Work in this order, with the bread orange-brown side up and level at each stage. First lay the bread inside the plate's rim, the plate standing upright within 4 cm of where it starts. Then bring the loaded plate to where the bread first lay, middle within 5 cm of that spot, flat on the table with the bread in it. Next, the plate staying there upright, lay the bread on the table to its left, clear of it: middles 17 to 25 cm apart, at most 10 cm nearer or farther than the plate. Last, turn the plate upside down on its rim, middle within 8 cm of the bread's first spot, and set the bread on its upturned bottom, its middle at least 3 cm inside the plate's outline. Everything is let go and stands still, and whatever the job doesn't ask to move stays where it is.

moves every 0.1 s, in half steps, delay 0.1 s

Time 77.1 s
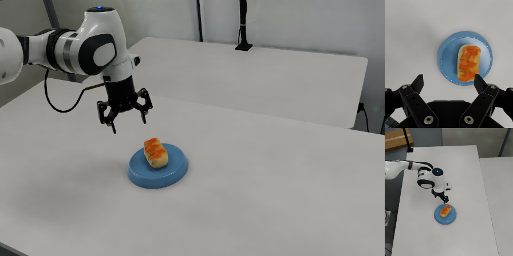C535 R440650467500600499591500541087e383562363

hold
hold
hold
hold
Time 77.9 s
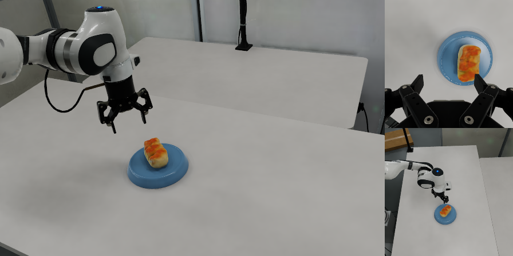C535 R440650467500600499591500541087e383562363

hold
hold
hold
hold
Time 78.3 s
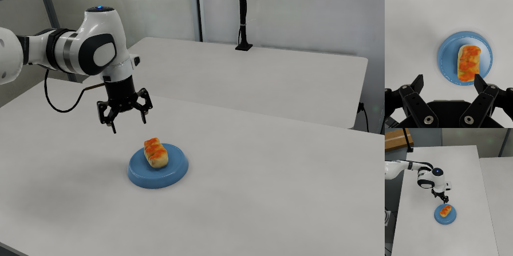C535 R440650467500600499591500541087e383562363

done
